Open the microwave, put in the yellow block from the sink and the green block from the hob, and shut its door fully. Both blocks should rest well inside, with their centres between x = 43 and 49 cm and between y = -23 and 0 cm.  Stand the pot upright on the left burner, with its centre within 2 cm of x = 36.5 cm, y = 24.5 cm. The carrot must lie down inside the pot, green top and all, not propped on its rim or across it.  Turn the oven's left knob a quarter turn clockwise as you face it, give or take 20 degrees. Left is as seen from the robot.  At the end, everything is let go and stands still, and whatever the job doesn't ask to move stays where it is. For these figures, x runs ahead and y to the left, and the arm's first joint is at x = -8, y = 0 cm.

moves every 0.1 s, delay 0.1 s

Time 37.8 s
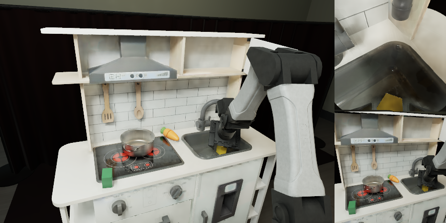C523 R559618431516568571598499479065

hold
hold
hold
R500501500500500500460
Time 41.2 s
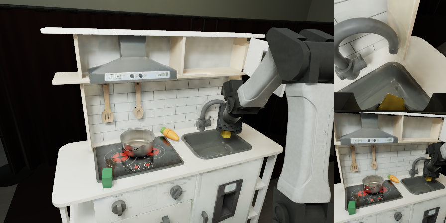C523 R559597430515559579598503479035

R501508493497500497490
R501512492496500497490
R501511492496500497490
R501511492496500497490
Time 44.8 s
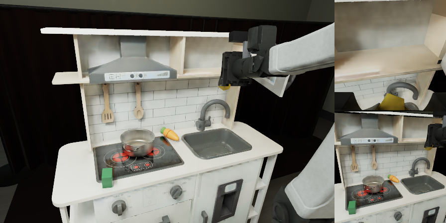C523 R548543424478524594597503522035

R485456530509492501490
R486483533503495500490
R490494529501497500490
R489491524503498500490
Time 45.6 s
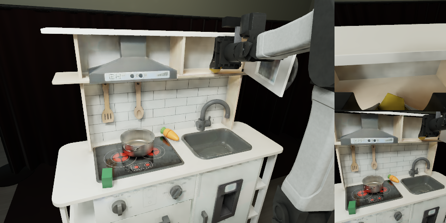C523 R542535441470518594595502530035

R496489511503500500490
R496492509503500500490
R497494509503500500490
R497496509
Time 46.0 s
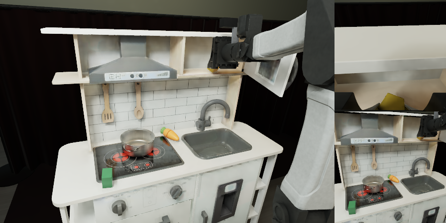C523 R541535444469516594595502531035

R497498508
R498498506
R498497505
R499498504
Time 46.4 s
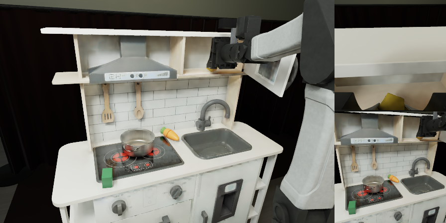C523 R540535445469515594595502531035

R499497504
R499498503
R499497503
R499497502
R499497501
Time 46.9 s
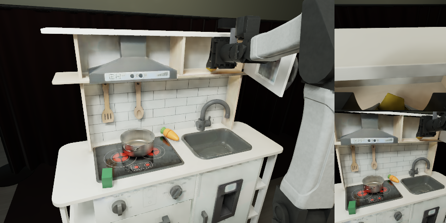C523 R540535446469515594595502531035

R500498500
R500497500
R500498500
R500498500
R500498500
R500498500
R500498500
R500498500
R500498500
R500498500501500500520
R500498500501500500520
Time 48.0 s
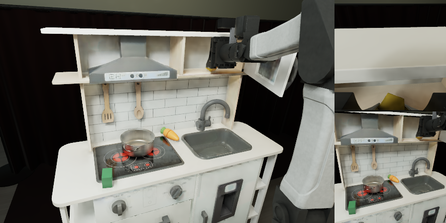C523 R540535446469515594595502531035

R500498500500500500519
hold
R500498500
hold
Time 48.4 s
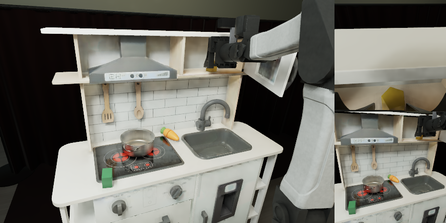C523 R540535446469515594595502531054

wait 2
R504498485
R509498471
R511497464
R507497456503501500500
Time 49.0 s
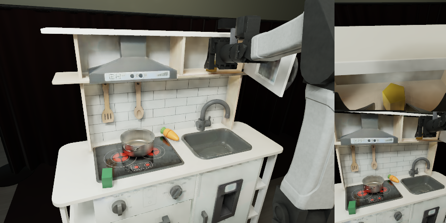C523 R540536443469516594595502531054

R504499453505503501500
R503504462504503501500
R494510468505506501500
R483517470506508502500
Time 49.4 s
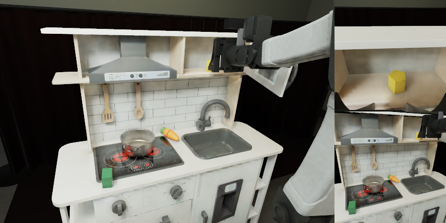C523 R541534431471511595596500529054

R477525467506510502500
R490520476503510502500
R495519477504512502500
R493517474507514503500
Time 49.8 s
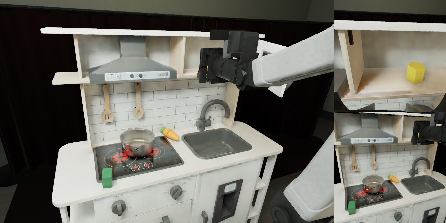C523 R531540424475504597597498525054

R486522468507514503500
R495520476503512502500
R500521477502512501500
R496521475503512501500
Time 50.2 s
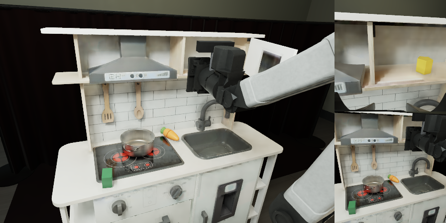C523 R523543417482494598598499518054

R487529470502511500500
R496529479499509498500
R499534481496509496500
R494532478497507497500
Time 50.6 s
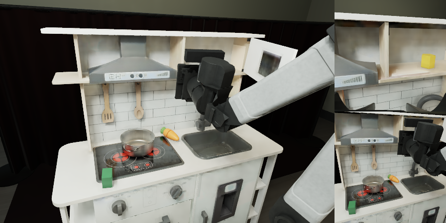C523 R516546410488487598599501512054

R485534472497505497500
R493531479496505496500
R496531480495504496500
R493528478495503497500
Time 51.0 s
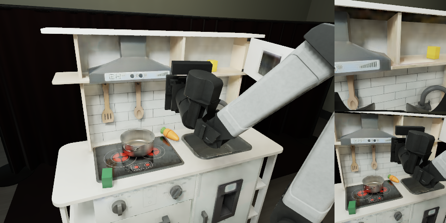C523 R509552403489488599599500511054

R485532472494500497500
R493527480495500497500
R494526480494500497500
R490527477492498498500
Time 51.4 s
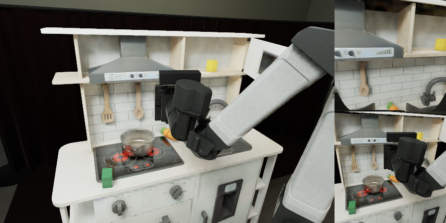C523 R503557396487492599599498513054

R482531472491495498500
R490524481493497500500
R490523481493497501500
R486524479492497500500
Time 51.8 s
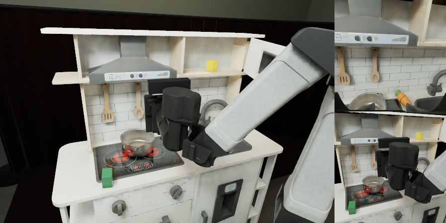C523 R496564389481499598598495519054

R478526473491494501500
R485516483494497503500
R483511484495498505500
R479512482494497505500
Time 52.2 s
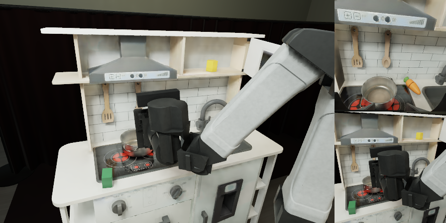C523 R490571381475509596596493526054

R474519476493495503500
R483513484495497504500
R483512484495500505500
R480514481495502504500
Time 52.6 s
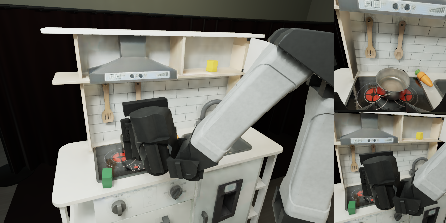C523 R483577374470515594595494531054

R473518476495502504500
R483512484496502505500
R485511485497506505500
R483512483498509505500
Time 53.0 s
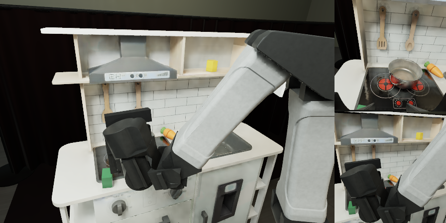C523 R475582367469520593594494532054

R477515479498510506500
R485511485499509507500
R488507490499510509500
R489505492500510508500
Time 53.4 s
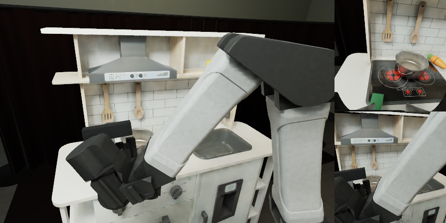C523 R469588360475523594596492527054

R488506490500508508500
R489506491500507509500
R492504493500507508500
R492503495500506508500
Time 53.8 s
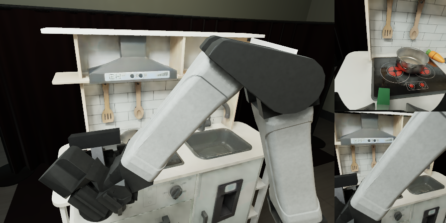C523 R465590357482523596597492521054

R493503496500505508500
R493503496500504507500
R494505496500504506500
R494505495500504506500
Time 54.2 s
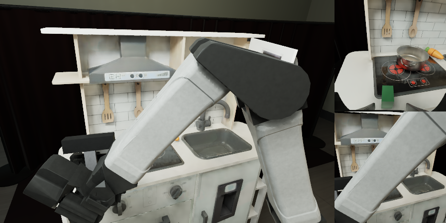C523 R463591355485522596598494517054

R496503497500503506500
R497501499500502506500
R499500500500502504500
R500501500500501503500
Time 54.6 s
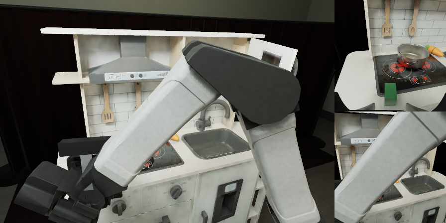C523 R462592354487522597599496515054

R499502501500501503500
R500502500
R502503500
R502503500
